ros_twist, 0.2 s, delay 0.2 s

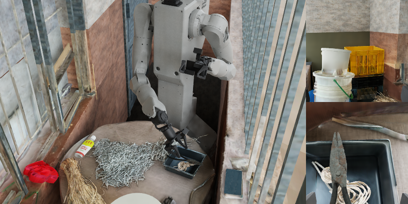R 502 270 126, 5 67 -74, 100 -7 1, 80. L 363 226 508, 97 0 23, 0 -100 0, 89. Camera 1737 765 1336, -73 -39 -56, -47 88 0

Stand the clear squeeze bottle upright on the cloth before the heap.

right_twist: {linear: {x: 0.124, y: -0.228, z: -0.007}, angular: {x: 0.26, y: -0.01, z: -0.84}}
right_gripper: {position: 0.080}
left_twist: {linear: {x: 0.000, y: 0.000, z: 0.000}, angular: {x: 0.00, y: 0.00, z: 0.00}}
left_gripper: {position: 0.089}
